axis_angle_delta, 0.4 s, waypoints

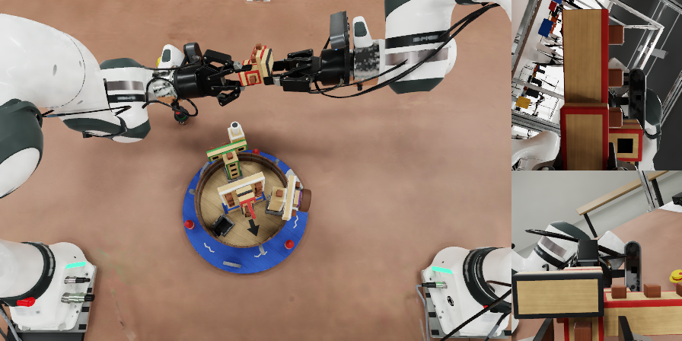R 424 -23 285, 7 97 -25, 90 -17 -40, 55. L 426 25 274, -4 -97 26, 42 22 88, 32. Camera 0 1 849, 32 1 -95, 1 -100 0

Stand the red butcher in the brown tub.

right position: -0.4 -5.8 1.7; rotation: -0.30 -0.51 0.81 0.8; gripper: 5.5
left position: 0.1 0.1 0.1; rotation: 0.66 0.55 -0.50 4.8; gripper: 0.0
